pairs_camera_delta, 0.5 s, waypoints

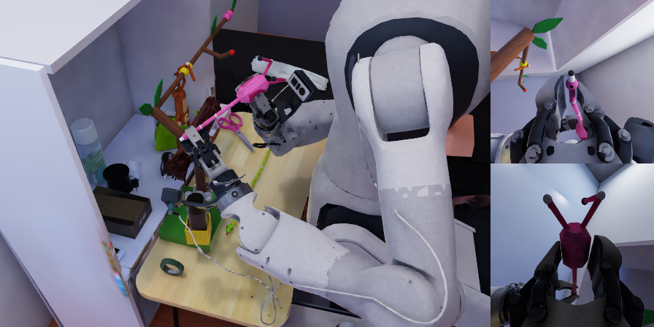R 16 -147 877, -24 -30 -92, -52 -77 38, 38. L -110 -63 882, -56 -81 19, 0 -23 -97, 14. Camera 957, 0 -73 -69

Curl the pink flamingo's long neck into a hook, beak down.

R: position x=-3 y=+0 z=-4 rotation rx=+2.9 ry=+2.1 rz=-1.2 grip=-38 | L: position x=+1 y=-2 z=-14 rotation rx=-11.0 ry=-18.2 rz=+3.0 grip=-14
